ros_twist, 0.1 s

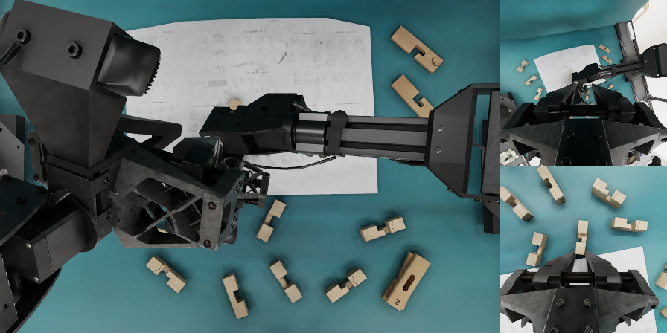R -49 62 14, -50 9 -86, 19 98 0, 19. L 27 57 343, 43 -37 -82, -29 -92 26, 35. Camera -4 6 698, 2 0 -100, 1 -100 0

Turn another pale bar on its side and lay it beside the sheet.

right_twist: {linear: {x: -0.003, y: -0.005, z: -0.007}, angular: {x: -0.03, y: 0.00, z: 0.00}}
right_gripper: {position: 0.034}
left_twist: {linear: {x: 0.000, y: 0.000, z: 0.000}, angular: {x: 0.00, y: 0.00, z: 0.00}}
left_gripper: {position: 0.036}
